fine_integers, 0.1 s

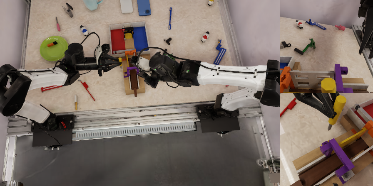R 163 -38 159, 36 63 -69, 88 -48 1, 15. L 228 59 149, 7 -98 -19, -98 -10 19, 12. Camera -143 -11 912, 28 -2 -96, -8 -100 0
16302,-3762,15926,-22066,-13167,-9635,1485,22822,5931,14882,14966,-11508,10270,1206

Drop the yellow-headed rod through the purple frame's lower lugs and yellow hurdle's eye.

16308,-3767,15924,-22068,-13165,-9635,1448,21524,5333,16144,13915,-11602,10637,39
